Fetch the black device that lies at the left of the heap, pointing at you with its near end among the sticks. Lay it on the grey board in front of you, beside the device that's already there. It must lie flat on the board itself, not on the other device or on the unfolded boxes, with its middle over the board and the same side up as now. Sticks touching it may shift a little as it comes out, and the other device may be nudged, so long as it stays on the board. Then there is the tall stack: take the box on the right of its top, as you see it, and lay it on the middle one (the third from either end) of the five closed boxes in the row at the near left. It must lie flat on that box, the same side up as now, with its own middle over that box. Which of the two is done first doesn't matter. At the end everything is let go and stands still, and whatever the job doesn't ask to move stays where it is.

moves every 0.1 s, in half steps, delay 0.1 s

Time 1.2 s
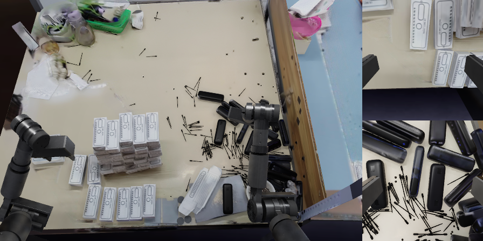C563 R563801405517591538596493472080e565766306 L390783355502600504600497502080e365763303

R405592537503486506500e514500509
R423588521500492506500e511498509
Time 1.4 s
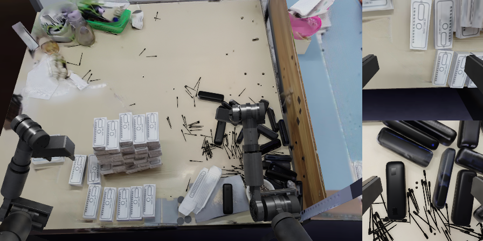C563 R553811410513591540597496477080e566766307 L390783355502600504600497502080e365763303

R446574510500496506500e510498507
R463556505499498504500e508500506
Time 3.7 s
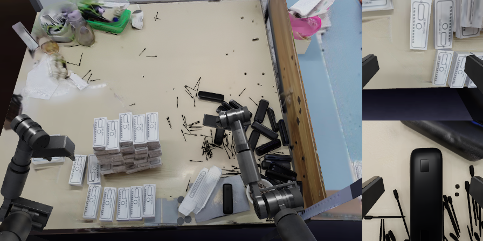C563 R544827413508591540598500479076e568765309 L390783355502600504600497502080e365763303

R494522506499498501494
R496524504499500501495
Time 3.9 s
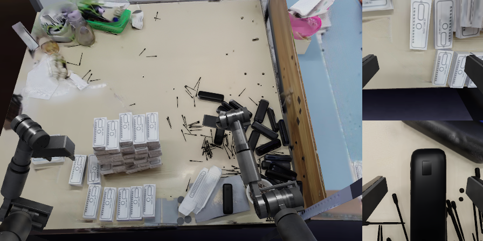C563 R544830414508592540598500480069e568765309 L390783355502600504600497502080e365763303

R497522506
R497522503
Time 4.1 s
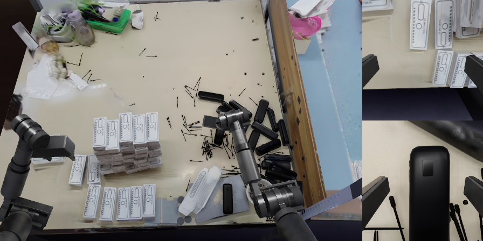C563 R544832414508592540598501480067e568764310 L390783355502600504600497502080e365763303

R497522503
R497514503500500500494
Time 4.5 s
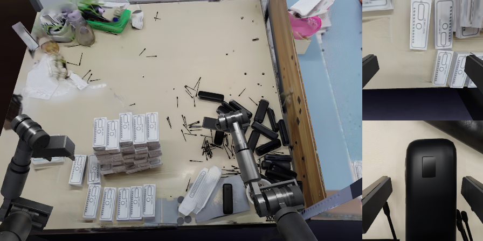C563 R544836414508592539598501480060e568764310 L390783355502600504600497502080e365763303

R497498500500498500487
R496498501501500501487
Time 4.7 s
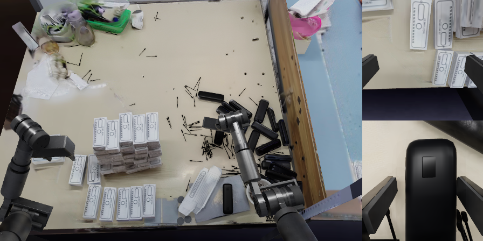C563 R544836415508592539598500480048e568764310 L390783355502600504600497502080e365763303

R496498501501500501487
R497500500500500500487
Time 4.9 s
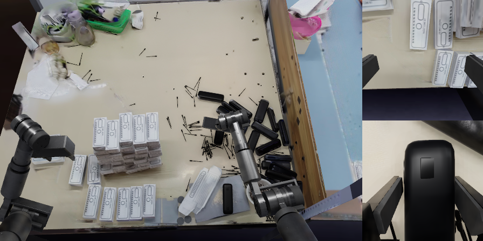C563 R544836415507592540598501480038e568764310 L390783355502600504600497502080e365763303

R497500500500500500487
R496498501500500500494
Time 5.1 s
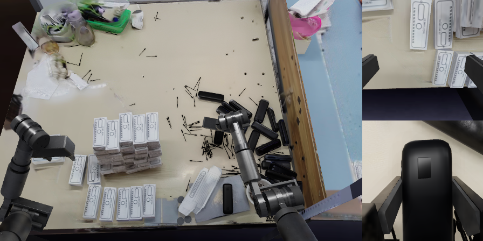C563 R544836415507592540598501480038e568764310 L390783355502600504600497502080e365763303

R496498501500500500494
R496488499501500501494e508502503
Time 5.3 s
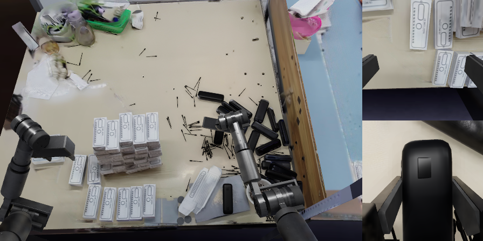C563 R544836415508592540598501480038e569764310 L390783355502600504600497502080e365763303

R496478499501500501504e510504502
R501474501
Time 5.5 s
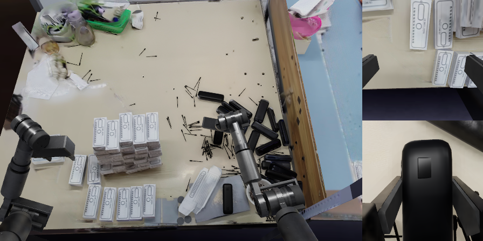C563 R544834414508592540598501480038e569764310 L390783355502600504600497502080e365763303

R497472500
R496472499
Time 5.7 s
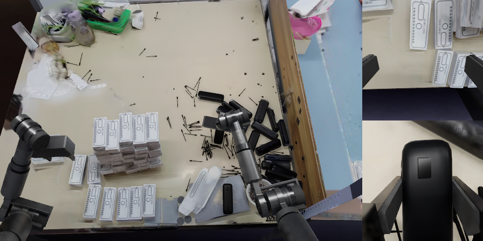C563 R544831414508591540598501479038e570765310 L390783355502600504600497502080e365763303

R497474497
R496474496
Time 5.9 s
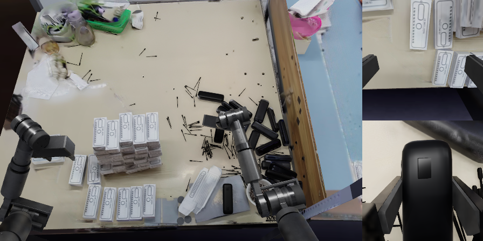C563 R544828414508591540598501479038e570765310 L390783355502600504600497502080e365763303

R494474494
R494474494
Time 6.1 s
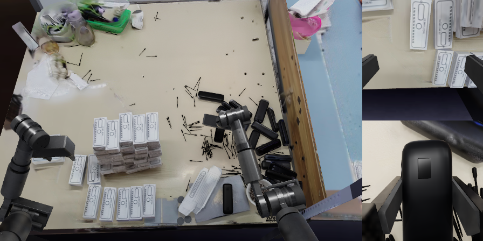C563 R544826413508591540598501479038e570765310 L390783355502600504600497502080e365763303

R494474494
R496474493
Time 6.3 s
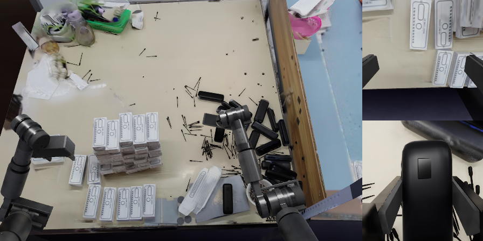C563 R544824412508591540598501479038e570765310 L390783355502600504600497502080e365763303

R496474493
R494486497
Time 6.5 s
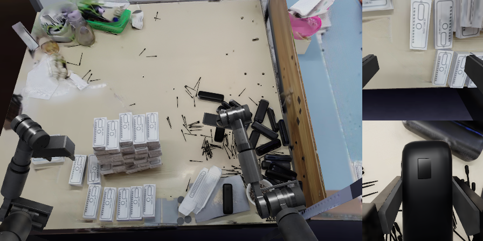C563 R543820411508591540598501479038e570765309 L390783355502600504600497502080e365763303

R494496500
R494498500e507498504
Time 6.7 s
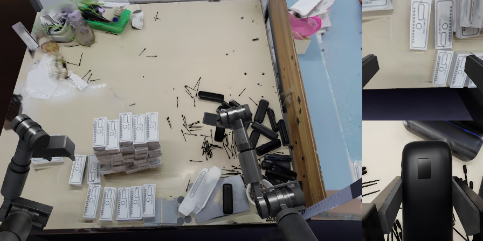C563 R543820411508591540598501479038e570766309 L390783355502600504600497502080e365763303

Re508498506
hold
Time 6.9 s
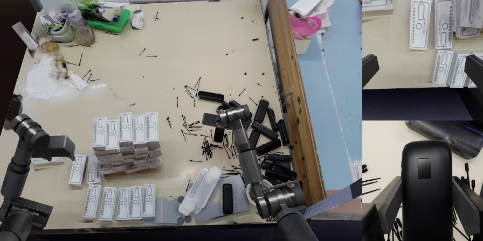C563 R543820411508591540598501480038e571766310 L390783355502600504600497502080e365763303

hold
hold
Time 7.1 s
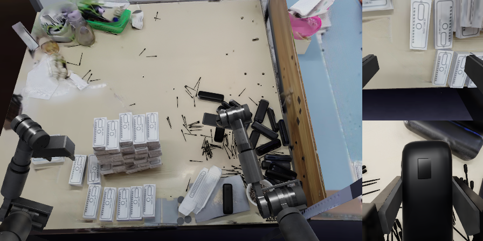C563 R543820411508591540598501480038e571766310 L390783355502600504600497502080e365763303

hold
R499502496e500502497
R497504483499496501500e500514486
R495508466499492501500e501528469
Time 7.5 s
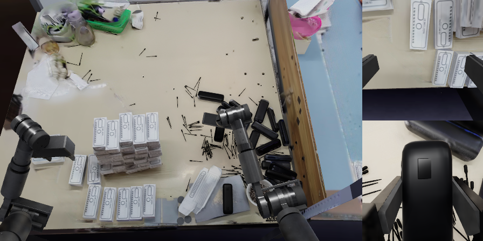C563 R543820410507591540598501481038e571767308 L390783355502600504600497502080e365763303

R494514448500490503500e501544452
R498518429500490503500e501554435
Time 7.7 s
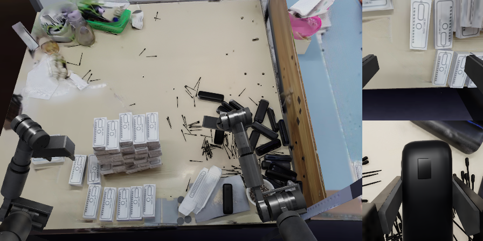C563 R542820407505591540599502484038e571769306 L390783355502600504600497502080e365763303

R507518415499490501500e503558422
R514516405499488501500e501558412
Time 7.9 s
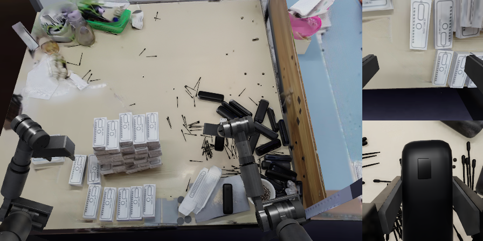C563 R542822399503591540599502487038e571775299 L390783355502600504600497502080e365763303

R521512399500490503500e502556401
R530508390500492503500e502552395
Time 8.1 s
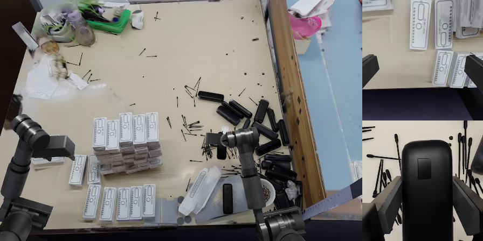C563 R545822387500591541600503493038e571782287 L390783355502600504600497502080e365763303

R537504386500494500500e503544394
R541502388499494499500e503536397
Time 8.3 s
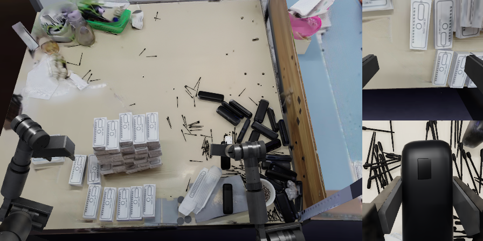C563 R548822376499591541600503496038e572786276 L390783355502600504600497502080e365763303

R544498393e503528402
R543494403500498497500e503520411
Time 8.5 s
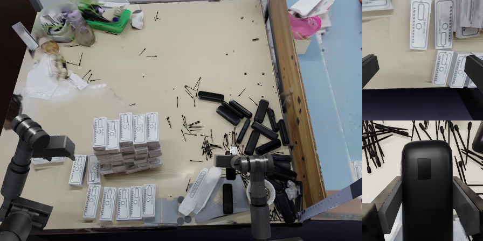C563 R553821365499591540600503498038e572789267 L390783355502600504600497502080e365763303

R538494419e501514424
R528494437500498497500e501508443
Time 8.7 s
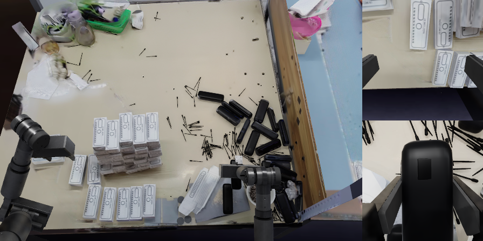C563 R556821358499591541600501498038e572791260 L390783355502600504600497502080e365763303

R516498462e502504468
R504500485e500502489
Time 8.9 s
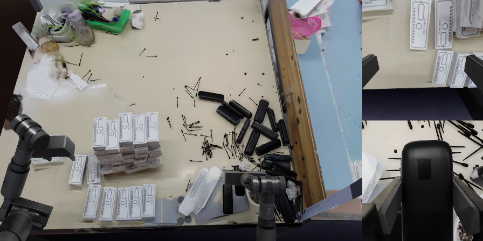C563 R559820352500591541600500499038e573792255 L390783355502600504600497502080e365763303

R501500496
hold
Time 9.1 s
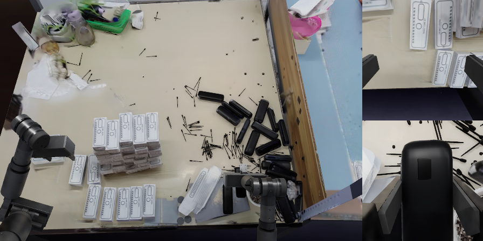C563 R559820352500591541600500499038e573792254 L390783355502600504600497502080e365763303

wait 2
R500510500
R500518500
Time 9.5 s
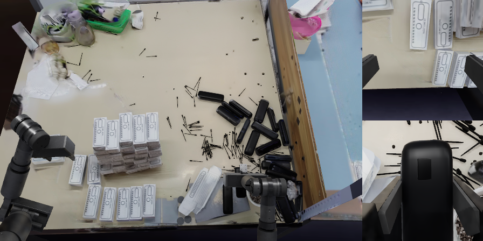C563 R559820352500591541600500499038e573792254 L390783355502600504600497502080e365763303

R501516499
R501516499e520504503
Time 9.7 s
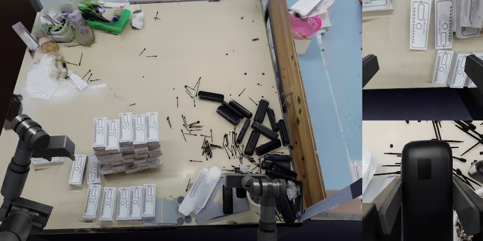C563 R560821352501591541600500499038e573792253 L390783355502600504600497502080e365763303

R500516500e523504503
R503514500
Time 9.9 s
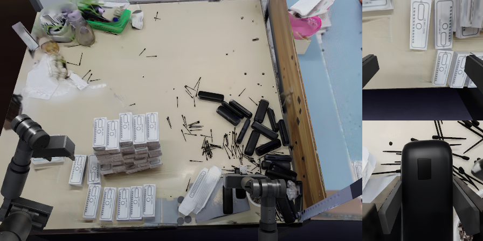C563 R559823352500591541600500499038e575792253 L390783355502600504600497502080e365763303

R500512500
R500512500
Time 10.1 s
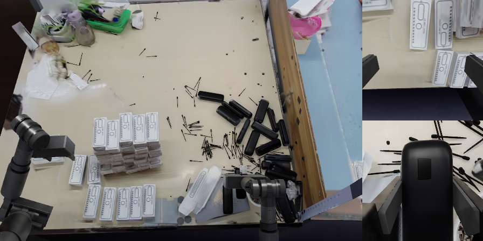C563 R560824352501591541600500499038e576793252 L390783355502600504600497502080e365763303

R500512500
R500510500e513502504
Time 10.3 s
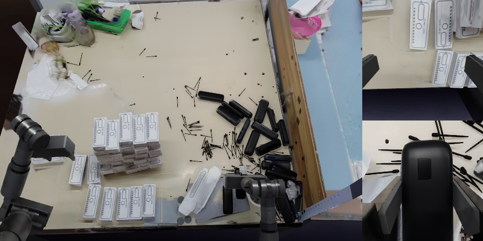C563 R560826352501591541600500499038e577793252 L390783355502600504600497502080e365763303

R500508500e514502506
R503508500
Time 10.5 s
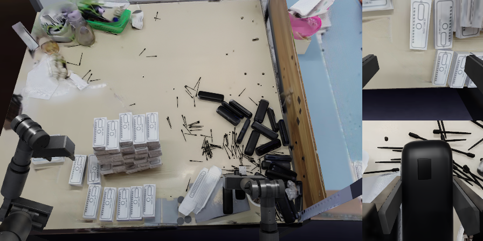C563 R560827352501591541600500499038e578793252 L390783355502600504600497502080e365763303

R500506500
R500506500
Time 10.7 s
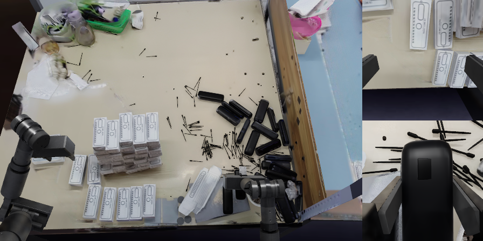C563 R560827352501591541600500499038e578793252 L390783355502600504600497502080e365763303

R500506500
R500506500
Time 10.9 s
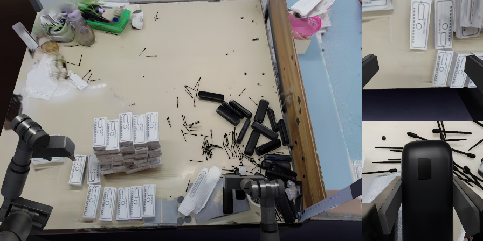C563 R560828352501591541600500499038e579793252 L390783355502600504600497502080e365763303

R499504499
R499504499
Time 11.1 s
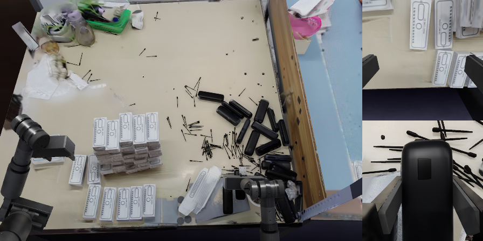C563 R560828352501591541600500499038e579793251 L390783355502600504600497502080e365763303

R500506500
R500506500
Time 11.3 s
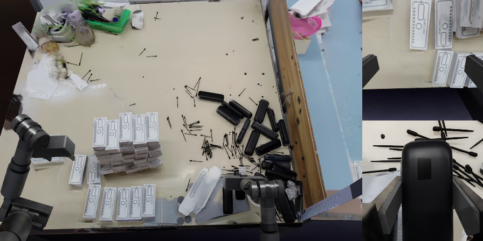C563 R560829352501591541600500499038e579793251 L390783355502600504600497502080e365763303

R500504500
R500504500
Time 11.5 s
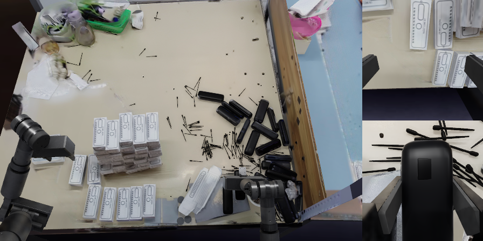C563 R560829352501591541600500499038e579793251 L390783355502600504600497502080e365763303

R500506500
R500506500
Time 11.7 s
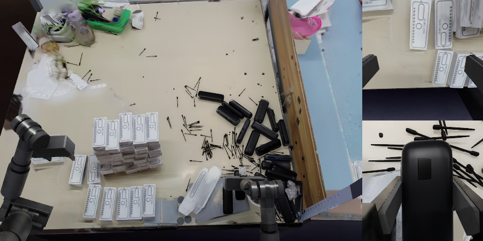C563 R560830352501591541600500499038e579793251 L390783355502600504600497502080e365763303

R500504500499500499500e507500507
hold
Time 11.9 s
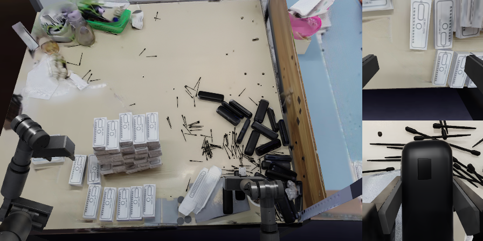C563 R560831352501591541600500499038e579793251 L390783355502600504600497502080e365763303

hold
hold
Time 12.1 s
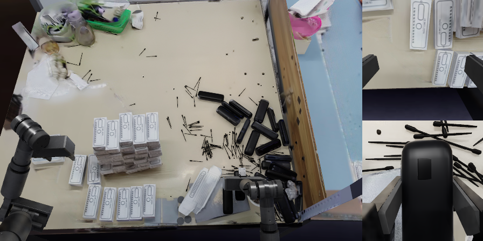C563 R560831352501591541600499499038e580793251 L390783355502600504600497502080e365763303

hold
R500500500500500500514
